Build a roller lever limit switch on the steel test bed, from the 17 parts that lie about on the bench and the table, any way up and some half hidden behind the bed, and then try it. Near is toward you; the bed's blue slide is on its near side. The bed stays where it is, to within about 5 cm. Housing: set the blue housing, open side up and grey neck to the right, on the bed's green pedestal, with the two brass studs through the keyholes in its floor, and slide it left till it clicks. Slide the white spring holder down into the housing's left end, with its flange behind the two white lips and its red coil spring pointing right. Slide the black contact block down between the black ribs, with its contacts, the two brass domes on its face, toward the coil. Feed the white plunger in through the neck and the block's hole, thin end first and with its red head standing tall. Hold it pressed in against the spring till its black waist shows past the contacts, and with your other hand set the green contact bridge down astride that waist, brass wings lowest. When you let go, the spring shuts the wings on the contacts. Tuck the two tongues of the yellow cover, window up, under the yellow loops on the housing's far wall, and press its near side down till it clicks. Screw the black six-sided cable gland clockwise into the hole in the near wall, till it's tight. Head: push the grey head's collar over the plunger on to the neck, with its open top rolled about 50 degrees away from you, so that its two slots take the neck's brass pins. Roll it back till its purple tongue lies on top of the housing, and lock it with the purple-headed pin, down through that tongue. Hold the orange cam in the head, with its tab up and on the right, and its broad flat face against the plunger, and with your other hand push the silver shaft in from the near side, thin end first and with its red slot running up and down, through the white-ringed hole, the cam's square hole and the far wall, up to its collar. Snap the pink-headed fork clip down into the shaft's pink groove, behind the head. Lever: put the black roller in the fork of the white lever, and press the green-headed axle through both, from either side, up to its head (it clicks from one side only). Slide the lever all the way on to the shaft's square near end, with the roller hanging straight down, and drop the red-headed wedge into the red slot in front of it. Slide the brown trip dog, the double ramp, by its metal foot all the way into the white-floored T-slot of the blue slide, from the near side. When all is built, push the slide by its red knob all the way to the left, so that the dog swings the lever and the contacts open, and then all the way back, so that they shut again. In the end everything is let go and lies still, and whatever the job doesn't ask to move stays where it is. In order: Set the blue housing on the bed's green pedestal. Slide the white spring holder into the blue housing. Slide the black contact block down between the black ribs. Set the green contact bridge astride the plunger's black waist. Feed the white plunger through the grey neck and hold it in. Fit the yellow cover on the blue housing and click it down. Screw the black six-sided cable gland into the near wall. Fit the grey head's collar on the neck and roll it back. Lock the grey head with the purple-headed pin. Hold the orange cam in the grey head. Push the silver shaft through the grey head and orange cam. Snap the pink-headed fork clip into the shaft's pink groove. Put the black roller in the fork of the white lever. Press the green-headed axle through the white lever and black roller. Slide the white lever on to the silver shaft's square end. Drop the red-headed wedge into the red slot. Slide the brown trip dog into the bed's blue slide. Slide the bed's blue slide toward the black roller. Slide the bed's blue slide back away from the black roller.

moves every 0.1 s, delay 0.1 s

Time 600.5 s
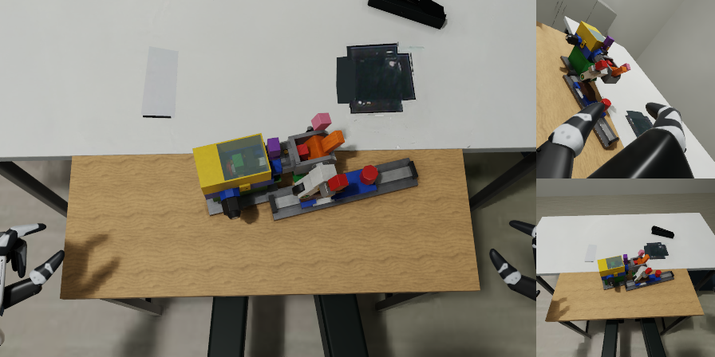C573 R586700286417512555539442571042e611732190 L426698285585501553456445571038e379690188

R482509522490493483500
R479511525491493483500
R479509526492492484500
R486502518496495490500e514486528
R488502520496496490500
